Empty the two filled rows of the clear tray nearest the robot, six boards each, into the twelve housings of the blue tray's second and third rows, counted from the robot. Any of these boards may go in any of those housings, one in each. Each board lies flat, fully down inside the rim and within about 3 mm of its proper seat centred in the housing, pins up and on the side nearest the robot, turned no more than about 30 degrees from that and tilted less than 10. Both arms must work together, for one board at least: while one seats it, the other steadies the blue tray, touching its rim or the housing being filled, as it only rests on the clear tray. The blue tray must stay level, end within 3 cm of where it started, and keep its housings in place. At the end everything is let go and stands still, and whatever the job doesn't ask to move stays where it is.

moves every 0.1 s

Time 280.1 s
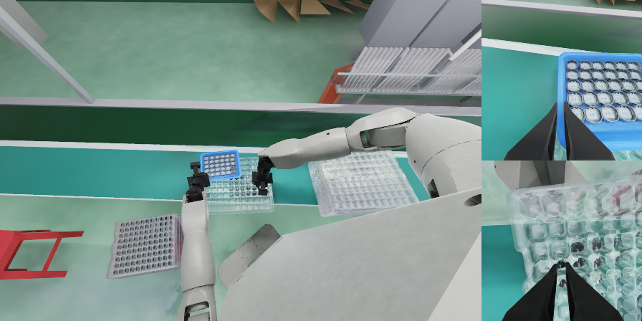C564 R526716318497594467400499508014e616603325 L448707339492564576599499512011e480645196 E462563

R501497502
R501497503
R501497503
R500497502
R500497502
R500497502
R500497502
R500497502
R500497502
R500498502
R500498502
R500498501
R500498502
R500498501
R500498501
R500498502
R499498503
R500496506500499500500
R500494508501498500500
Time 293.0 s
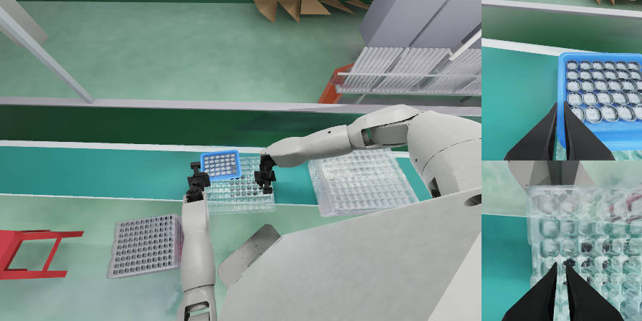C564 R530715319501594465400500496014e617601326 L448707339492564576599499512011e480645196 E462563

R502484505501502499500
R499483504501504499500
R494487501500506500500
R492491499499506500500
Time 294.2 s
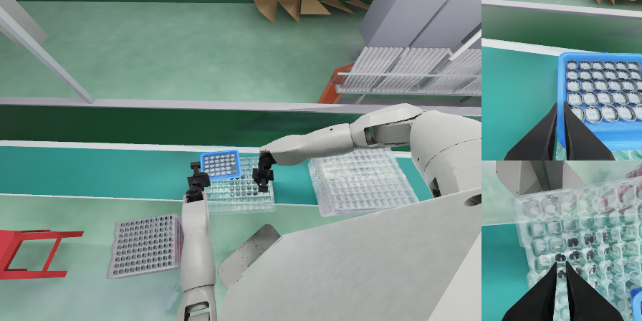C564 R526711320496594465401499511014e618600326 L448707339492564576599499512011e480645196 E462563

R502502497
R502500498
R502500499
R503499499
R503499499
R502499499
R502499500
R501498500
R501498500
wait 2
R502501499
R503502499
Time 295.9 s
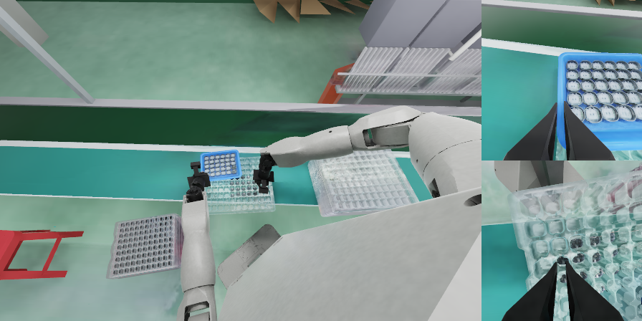C564 R527715319496594466401499511014e618601325 L448707339492564576599499512011e480645196 E462563

R499503496
R499501495
R500499495
R500499496
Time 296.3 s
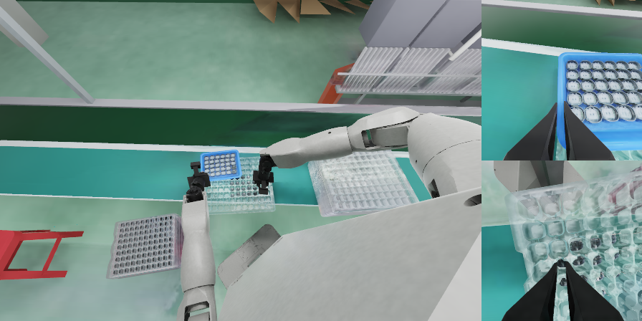C564 R527715319496594466401500511014e618602324 L448707339492564576599499512011e480645196 E462563

R500500497
R501500498
R500499497
R500499497
R500499497
R500499498
R500499498
R501499498
R500499498
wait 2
R500499498
R500499498
hold
R500499498
R500499497
R500499497
R500500496
R500500496
R500499497
R500499497
R500500497
R501500497
R500499497
R500499497
R500500497
R500500497
R500499497
R500499497
R501500497
R500500497
R499498498
R499497498
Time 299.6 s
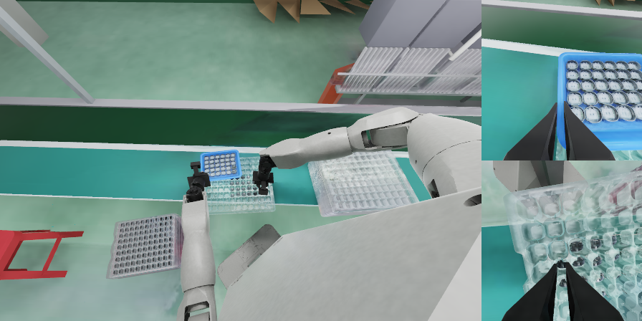C564 R527716318496594466401499511014e617602324 L448707339492565576599499512011e480645196 E462563

R500498499
R499496504
R499496504
R499495504
R499495504
R499496504
R499496504
R499496504
R500497503
R500497502
R500498501
hold
R499498500
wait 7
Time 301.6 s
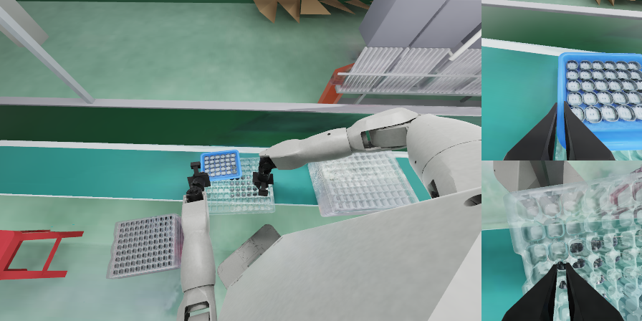C564 R526716317496594466401499511014e617603324 L448707339492565576599499512011e480645196 E462563

R500498500500499500486
R500498500500500500486
R500498500500500500494
R500499500500500500494
R499498500500500500494
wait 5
R501498503
R501497507
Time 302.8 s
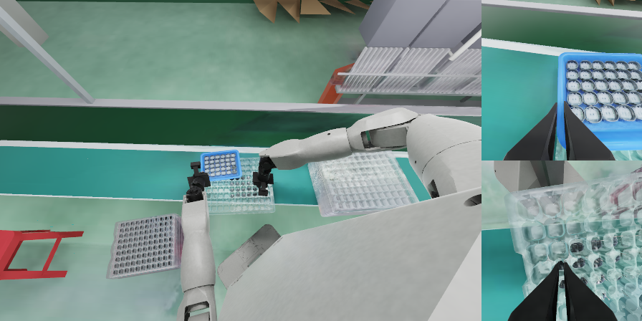C564 R527716317496594466401500511008e617603324 L448707339492565576599499512011e480645196 E462563

R500496508
R499495507
R499492506
R499489505
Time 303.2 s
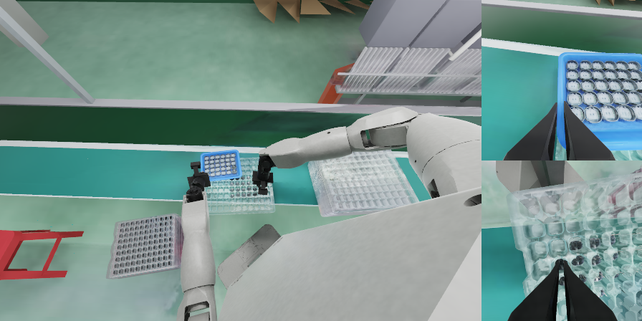C564 R527715318497594465401500510008e617602325 L448707339492565576599499512011e480645196 E462563

R501483505
R500478504
R499471505502500500493
R499468506502499500493
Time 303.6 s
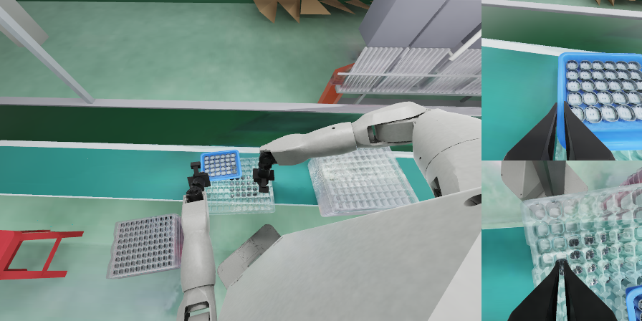C564 R527706319498594465400501509008e619598326 L448707339492565576599499512011e480645196 E462563

R490465512500498501493
R481465520
R473476527501498501493
R470488530
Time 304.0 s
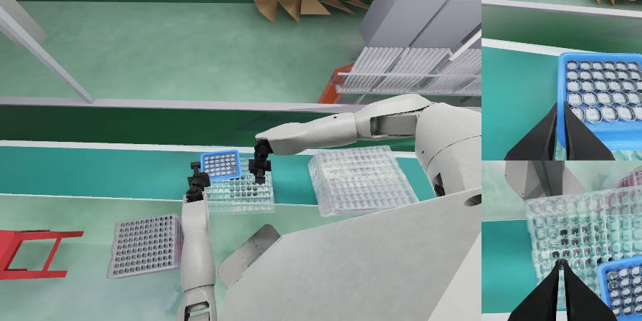C564 R520695327498594466400501507008e617596330 L448707339492565576599499512011e480645196 E462563

R472496525
R472498522500499501493
R472498525
R473499524500498500493
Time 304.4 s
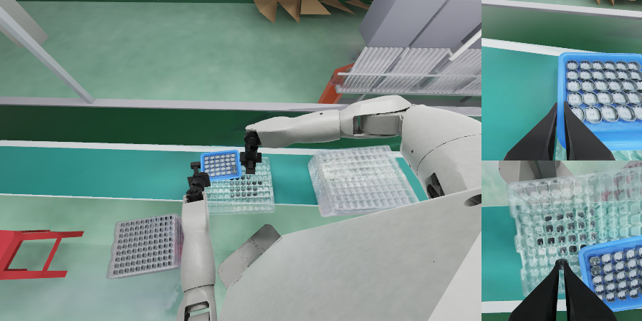C564 R511696336499594466400501506008e607599332 L448707339492565576599499512011e480645196 E462563

R471497524
R469496525
R472497524501499501493
R472498524
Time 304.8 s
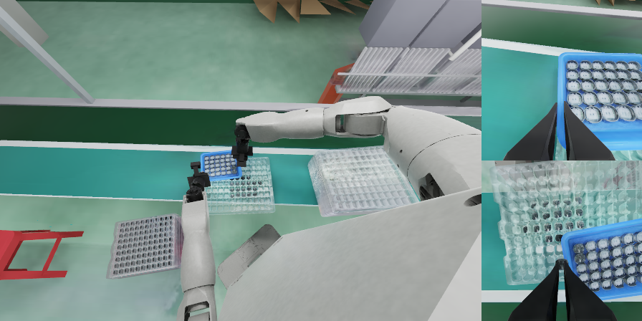C564 R502696344499594466400501504008e597601334 L448707339492565576599499512011e480645196 E462563

R473498524500498501493
R474497522
R482496512
R486500509
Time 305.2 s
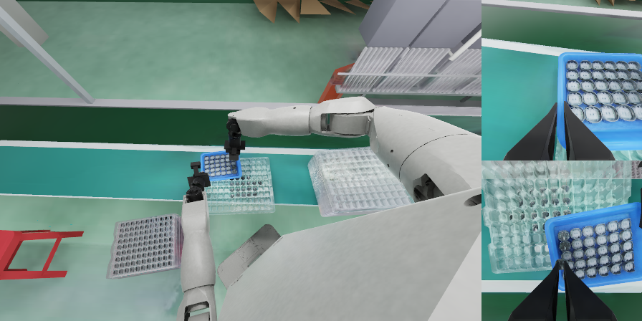C564 R492696353499594466400500503008e586603335 L448707339492565576599499512011e480645196 E462563

R488504509
R490506511501500499494
R490503506
R493503500
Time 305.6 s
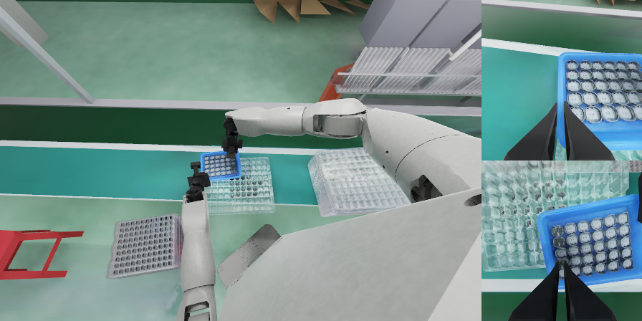C564 R489698355499594465400500503008e581604335 L448707339492565576599499512011e480645196 E462563

R497503499
R501505499
R502506498
R501505498
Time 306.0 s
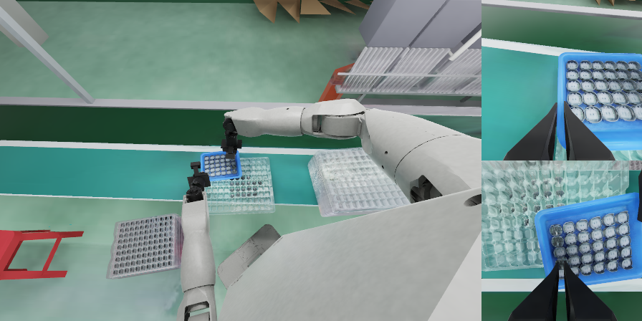C564 R489699356499594466400500503008e581604334 L448707339492565576599499512011e480645196 E462563

R500505496
R500505497
R500503498
R500502499
